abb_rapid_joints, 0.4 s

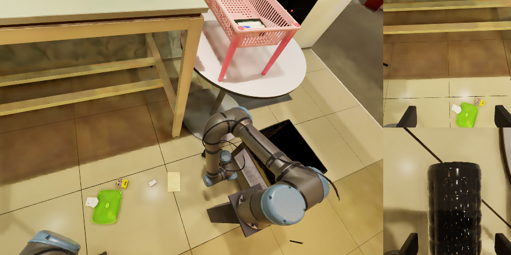R joints -85 -200 -99 44 82 -39, 383 -527 81, 29 -11 -95, 63 -73 28, 87. L joints -46 -53 -110 -86 72 41, 371 439 1053, 48 0 -88, -2 -100 -1, 88. Camera 86 -14 1394, 40 -29 -87, -34 -93 15
T_ROB_R: MoveAbsJ [-85.4,-200.5,-99.3,44.4,82.0,-38.5], vmax, fine, tool0;
T_ROB_R: g_MoveTo 87.0;
T_ROB_L: MoveAbsJ [-46.2,-53.3,-109.7,-86.2,72.1,41.2], vmax, fine, tool0;
T_ROB_L: g_MoveTo 87.5;

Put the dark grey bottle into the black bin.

T_ROB_R: MoveAbsJ [-85.9,-202.3,-95.7,42.6,82.1,-38.8], vmax, fine, tool0;
T_ROB_R: g_MoveTo 87.2;
T_ROB_L: g_MoveTo 87.6;
